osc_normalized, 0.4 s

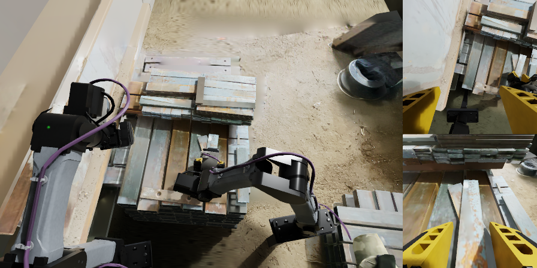R 276 -40 22, 81 -27 -53, -31 -95 2, 57. L 278 254 294, 45 1 -89, 1 -100 -1, 93. Camera -96 56 889, 50 -8 -86, -17 -99 0

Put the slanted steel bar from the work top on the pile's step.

[-0.004, -0.001, -0.002, 0.000, 0.000, 0.000, -0.24, 0.000, 0.000, 0.000, 0.000, 0.000, 0.000, -1.00]
